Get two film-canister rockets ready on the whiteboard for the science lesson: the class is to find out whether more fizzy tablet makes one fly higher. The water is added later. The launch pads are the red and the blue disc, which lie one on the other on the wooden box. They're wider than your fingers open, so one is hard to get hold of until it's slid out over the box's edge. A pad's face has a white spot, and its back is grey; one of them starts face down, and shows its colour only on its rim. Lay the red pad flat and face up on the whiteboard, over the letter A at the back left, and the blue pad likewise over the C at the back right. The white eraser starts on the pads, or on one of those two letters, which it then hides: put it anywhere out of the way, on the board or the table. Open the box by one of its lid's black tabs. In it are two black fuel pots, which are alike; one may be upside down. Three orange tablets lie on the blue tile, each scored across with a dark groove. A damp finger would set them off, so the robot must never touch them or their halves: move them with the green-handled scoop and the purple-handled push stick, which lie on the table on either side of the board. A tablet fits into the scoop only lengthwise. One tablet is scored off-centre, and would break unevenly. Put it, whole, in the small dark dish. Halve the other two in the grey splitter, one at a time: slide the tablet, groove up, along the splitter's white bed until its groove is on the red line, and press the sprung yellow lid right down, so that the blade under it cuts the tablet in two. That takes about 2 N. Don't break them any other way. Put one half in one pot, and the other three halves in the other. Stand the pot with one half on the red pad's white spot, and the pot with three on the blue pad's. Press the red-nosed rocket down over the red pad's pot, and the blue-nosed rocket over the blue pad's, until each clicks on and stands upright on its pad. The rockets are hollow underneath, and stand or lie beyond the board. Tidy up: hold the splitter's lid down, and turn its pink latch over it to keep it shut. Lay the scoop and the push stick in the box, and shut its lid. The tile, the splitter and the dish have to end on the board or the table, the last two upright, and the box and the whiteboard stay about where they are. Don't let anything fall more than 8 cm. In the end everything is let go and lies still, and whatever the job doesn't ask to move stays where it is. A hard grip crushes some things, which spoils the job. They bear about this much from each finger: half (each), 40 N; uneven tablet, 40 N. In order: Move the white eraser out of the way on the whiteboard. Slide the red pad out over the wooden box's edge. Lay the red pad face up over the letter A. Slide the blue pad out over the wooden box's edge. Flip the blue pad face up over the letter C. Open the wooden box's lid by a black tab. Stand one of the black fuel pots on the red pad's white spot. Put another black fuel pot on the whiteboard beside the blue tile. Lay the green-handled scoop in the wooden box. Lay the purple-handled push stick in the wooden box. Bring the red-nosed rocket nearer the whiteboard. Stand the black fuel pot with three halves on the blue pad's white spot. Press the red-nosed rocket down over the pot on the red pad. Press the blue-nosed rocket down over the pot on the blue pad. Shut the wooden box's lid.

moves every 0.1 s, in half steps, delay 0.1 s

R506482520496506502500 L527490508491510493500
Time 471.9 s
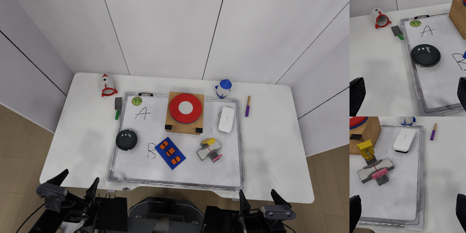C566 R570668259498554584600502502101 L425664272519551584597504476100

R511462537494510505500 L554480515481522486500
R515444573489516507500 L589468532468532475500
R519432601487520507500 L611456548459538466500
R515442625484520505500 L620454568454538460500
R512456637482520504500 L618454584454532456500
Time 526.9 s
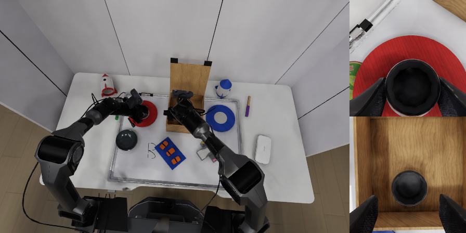C566 R510689337504594534599500489064 L464708352548582533557500418052

R500574518 L498508498
R503562514 L498508498498500502519
R503546510 L496508496498500502519
R501530506500502502500 L493486493496500500512
R500520504 L491462487
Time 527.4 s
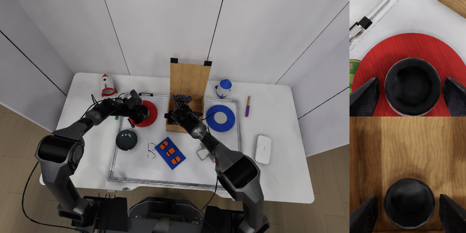C566 R510700339504594534599500489064 L463709352548581533557500418069

R500514504 L476442482492492505500
R500508502 L466426479489484509500
R500506502502500500495 L446442479485466515500
R500506502502498500495 L430458480482452522500
R500506502502498500482 L434480486488452519500
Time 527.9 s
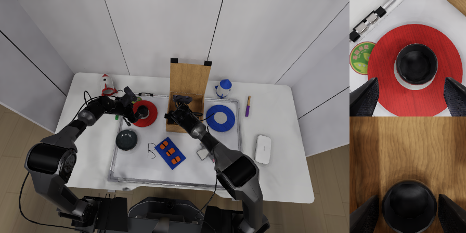C566 R510702339504594533599500488061 L456701349538587533567499426069

R498506500500498500484 L445494489491458517500
R498502500500500500491 L451506492495462514461
R500502500500500500491 L454508498499460514461
R499482494500500500491 L446508503507452513476
R501460488 L436506506513444515495
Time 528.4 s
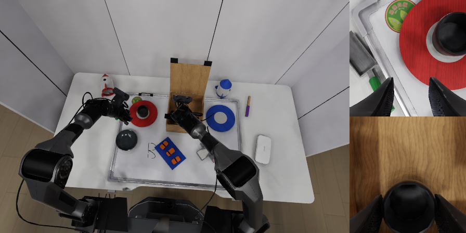C566 R510702339504594534599500488053 L443702346516592535587504451034

R504432478500502502490 L441500509521444510500
R505406467502506504490 L449496511525446506500
R505398447503510506490 L465488513528452500500
R508400429505516508490 L477486512530458493500
R520420404503522510490 L493484511531464485500
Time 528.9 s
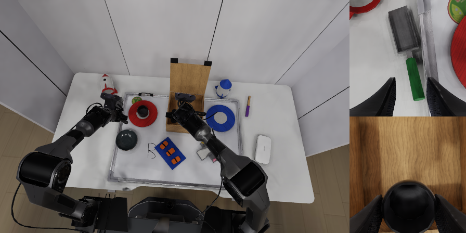C566 R512689334504593535599501485053 L431705346493588547598514489032

R530438387501528510490 L503484508530468479500
R536466390501530508490 L514486501526476478500
R536488402503530506490 L520490496520482478500
R521526438500526502490 L518490496513490485500
R502552474500522500490 L514488501509496493500
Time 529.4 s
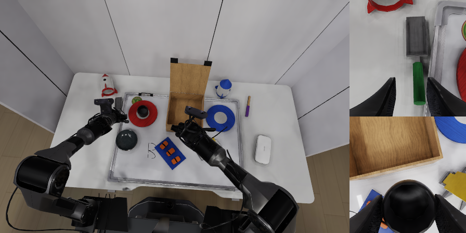C566 R518681314507593536594506467053 L430705346492581558599502511032

R483584508498516498490 L510486503506502497500
R472608527496512496490 L510486503
R474614526495508494490 L508486503
R482606520495506494490 L508488503
R491582509498504496490 L506490501
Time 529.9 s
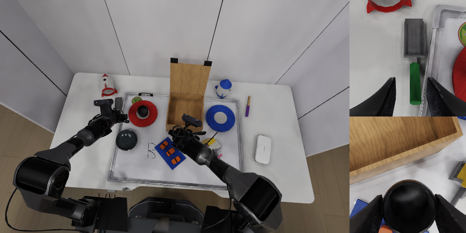C566 R515701315513594532590502457053 L430705346493580560599500513032

R496562500498502496490 L506494501
R500532498 L502496502
R500512498 L502500500
hold
hold
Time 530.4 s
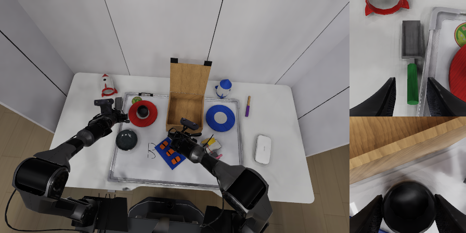C566 R515711316515594530590500456053 L431704346493579561599499512032

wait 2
R500502500
R500506500
R500506500
R500506500
R500504500500500500519
R500504498500498500519
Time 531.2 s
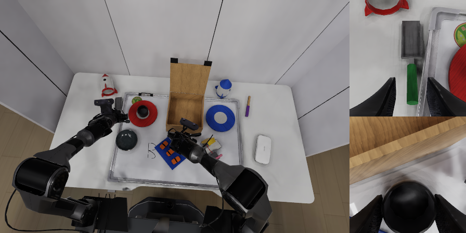C566 R515711316515594531590500456056 L431704346493579561599500511032

R500502498500498500512
hold
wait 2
R500478496498500498500
R503454492
R505418490498498502500
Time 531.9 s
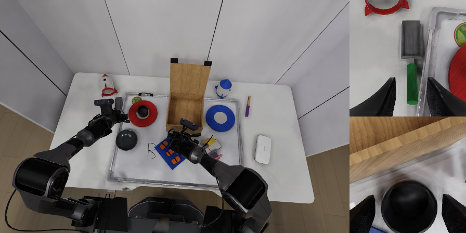C566 R515711315515594531590499457070 L431704346493579561599500512032

R507390487501496506500
R515370487505492514500
R525362488510490519500
R535360483512488521461
R544362480514486521461
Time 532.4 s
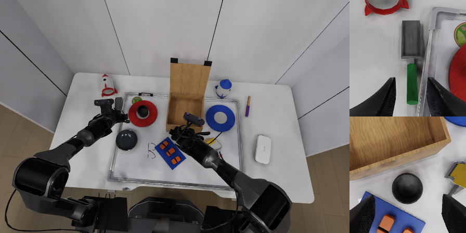C566 R516688313506593536592509462063 L431704346493579561599500512032

R557374489520484520476
R568386500524482520495
R585422533529484513500
R592448562535484509500
R602476581536490501500
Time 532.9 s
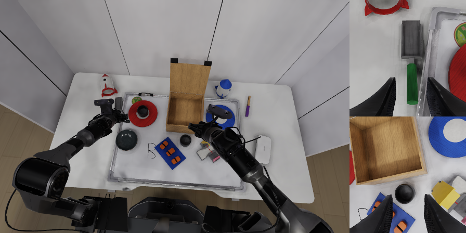C566 R530665315490586550593526474032 L431704346493579561599500511032

R608488587536494495500
R618492580533500491500
R623490571535502489500
R624496567535504485500
R622502567535506483500
